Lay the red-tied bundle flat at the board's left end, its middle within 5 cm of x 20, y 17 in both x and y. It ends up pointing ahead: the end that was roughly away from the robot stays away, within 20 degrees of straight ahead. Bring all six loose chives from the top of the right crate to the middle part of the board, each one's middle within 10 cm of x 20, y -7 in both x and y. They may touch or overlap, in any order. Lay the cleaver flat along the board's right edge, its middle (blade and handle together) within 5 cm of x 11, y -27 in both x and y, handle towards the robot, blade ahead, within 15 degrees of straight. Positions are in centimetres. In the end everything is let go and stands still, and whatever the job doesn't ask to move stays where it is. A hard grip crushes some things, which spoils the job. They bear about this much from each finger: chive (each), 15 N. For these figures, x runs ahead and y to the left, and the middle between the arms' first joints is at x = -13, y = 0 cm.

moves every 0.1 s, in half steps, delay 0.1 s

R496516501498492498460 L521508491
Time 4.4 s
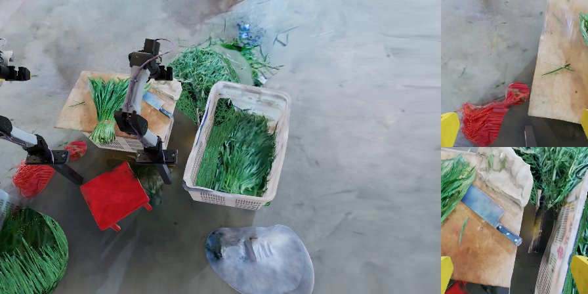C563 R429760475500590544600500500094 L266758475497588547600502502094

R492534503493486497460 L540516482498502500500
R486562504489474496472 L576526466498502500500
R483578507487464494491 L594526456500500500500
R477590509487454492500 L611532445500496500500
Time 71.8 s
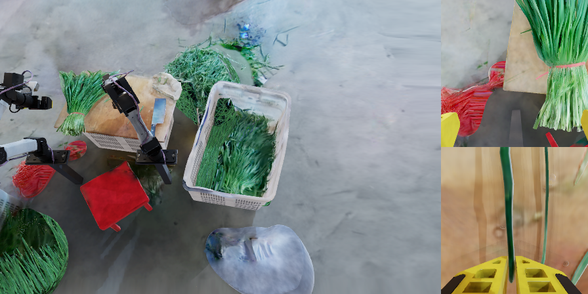C563 R371830477500600509600500500005 L281787455500591541600500499094

hold
R500500500498500500526
R500500500498500500526
R504474499498500500515
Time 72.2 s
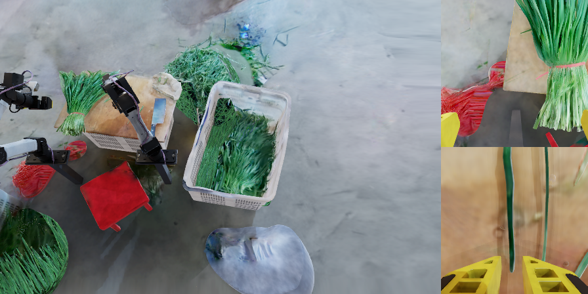C563 R371830477500600509600500500023 L281787455500591541600500499094

R506448499
R537420492
R563394489500502502500
R609408474501504504500
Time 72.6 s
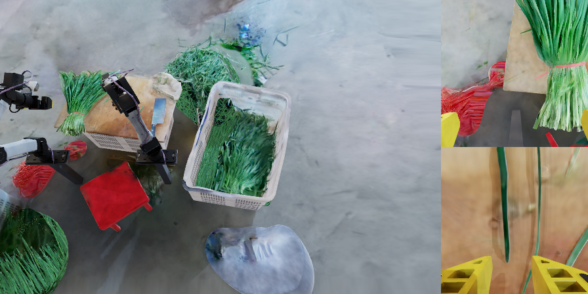C563 R375825476502600508600498499031 L281787455500591541600500499094

R643436458498504502500
R663474441492502501500
R662492435488498500500
R653492441490494503500
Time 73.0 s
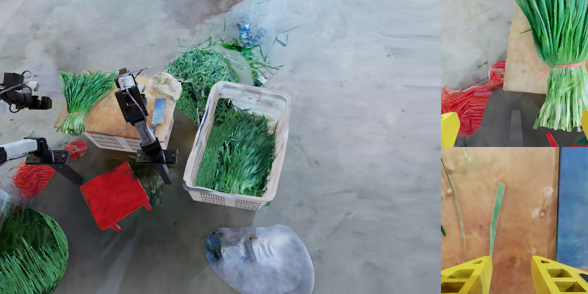C563 R401818470503600507599498490031 L281787455500591541600500499094

R648490446493492505500
R646488446495490507500
R644490446495486507500
R641492444495484507500
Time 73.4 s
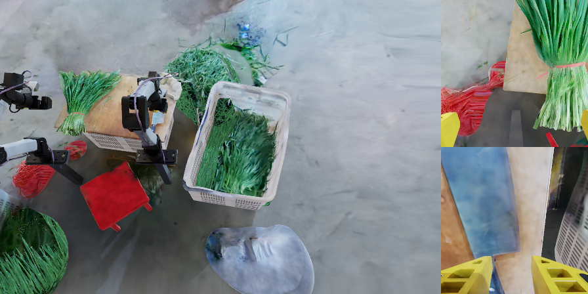C563 R429817462503600503598497482031 L281787455500591541600500499094

R639492445495484507500
R637496445497484507500
R638498451497484507500
R641502457501484506500
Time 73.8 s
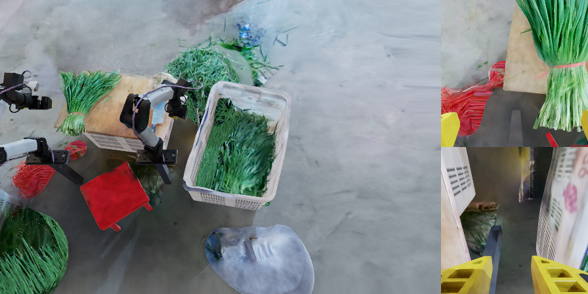C563 R454819451501600498598498478031 L281787455500591541600500499094

R646502460503484504500
R647510456506486501500
R649516455506488499500
R650524451508492497500
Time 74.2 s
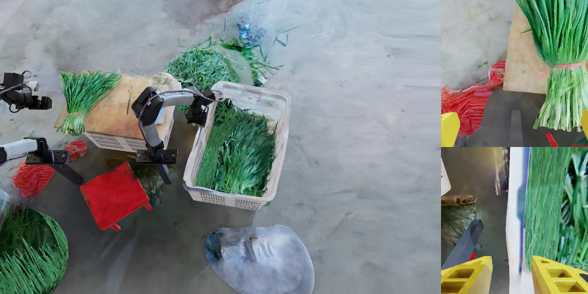C563 R474821443498600496597501476031 L281787455500591541600500499094

R650530449508494497500
R650536447508496497500
R648540446506498497500
R639548445505498495500
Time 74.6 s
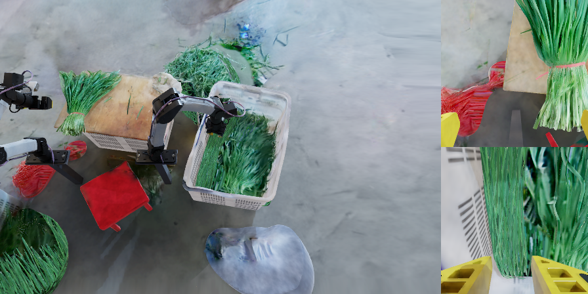C563 R498829433498600497596501472031 L281787455500591541600500499094

R631556444505500495500
R608574449506498497500
R592588454506496497500
R562604470504494497500
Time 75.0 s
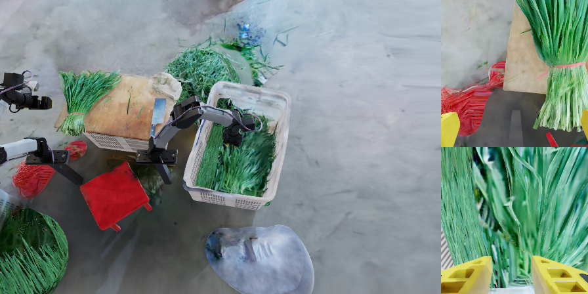C563 R519843422498600497595501469031 L281787455500591541600500499094

R546610481504494497500
R531592493505494495500
R528572498505494493500
R527534502507496491500
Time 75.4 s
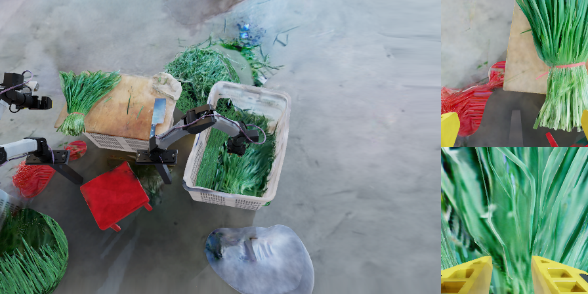C563 R522861420496600497595503470031 L281787455500591541600500499094

R523510503505496493500
R516500500505498495500
R510500499
R508498499
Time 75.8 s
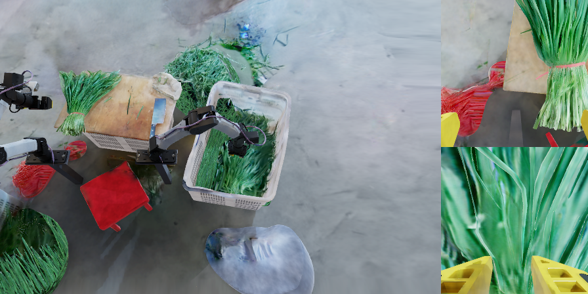C563 R524862420499600497596500471031 L281787455500591541600500499094

R506498499
R504500499
hold
hold
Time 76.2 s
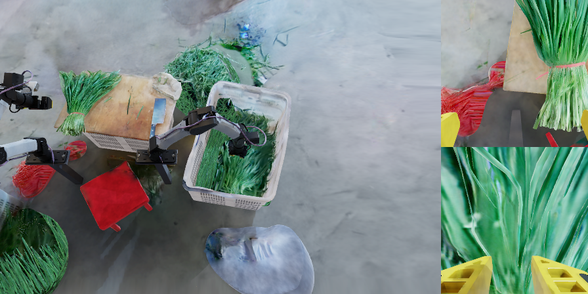C563 R525862419500600498596499471031 L281787455500591541600500499094

R499500504
R499500504
hold
hold
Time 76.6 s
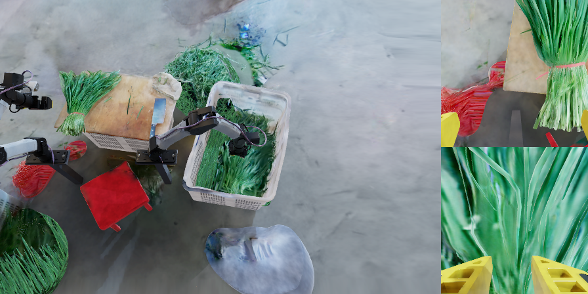C563 R525862420500600499596500472031 L281787455500591541600500499094

R496500499
R496500499
R496500499
R496500499
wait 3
R498518498
R498534498500502500500
R498546498
R500548498
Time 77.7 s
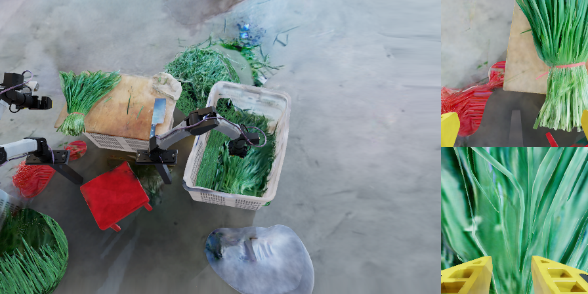C563 R524864420498600499596501472031 L281787455500591541600500499094

R504536497
R508526499
R508522499
R506522499
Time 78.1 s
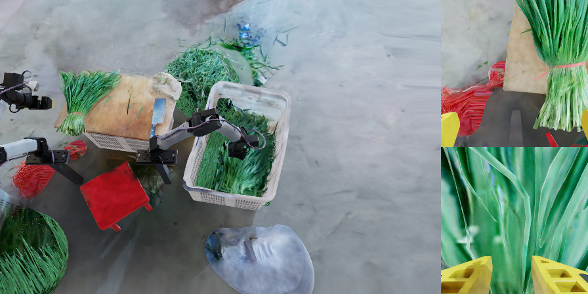C563 R524870420498600499596502472031 L281787455500591541600500499094

R504522497
R504518499
R506516499
R506514499
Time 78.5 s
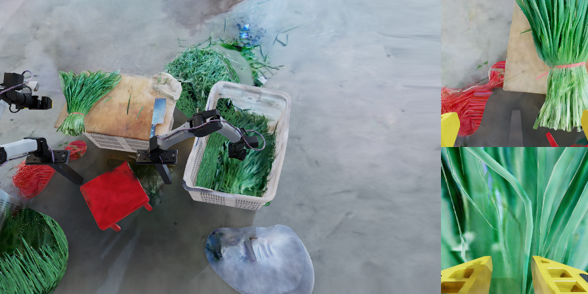C563 R524873420498600499596502472031 L281787455500591541600500499094

R506514499
R506514499
R506510499
R508506499
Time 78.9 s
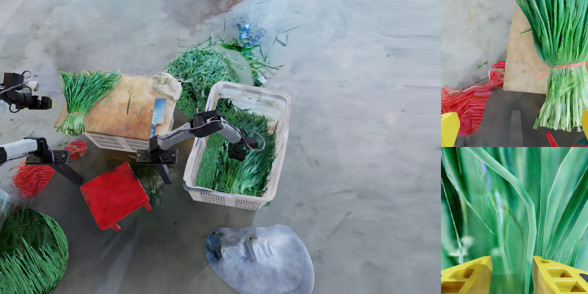C563 R523874420498600499596502472031 L281787455500591541600500499094

R508504499
R506504499
R506504499
R506504499
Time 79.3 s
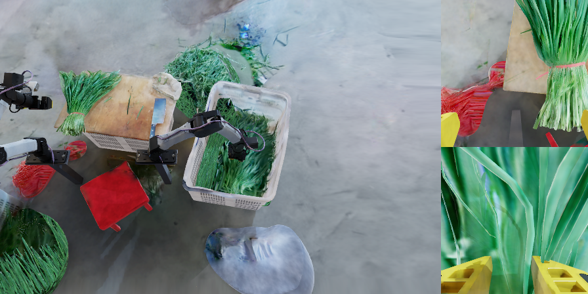C563 R524874420499600499596501472031 L281787455500591541600500499094

R502504498
hold
hold
hold
